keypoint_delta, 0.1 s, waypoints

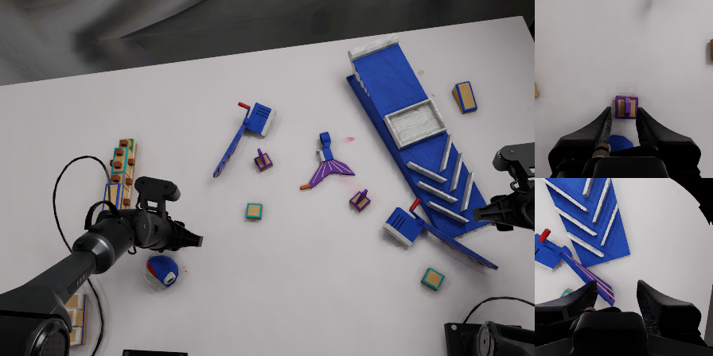R 338 703 234, 2 99 17, 100 -3 7, 48. L -271 796 251, 6 96 26, 97 1 -24, 29. Camera 843, -9 91 41, 99 10 0

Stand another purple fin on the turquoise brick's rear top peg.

R500500499505500501496500501 L501510502495500497504501495
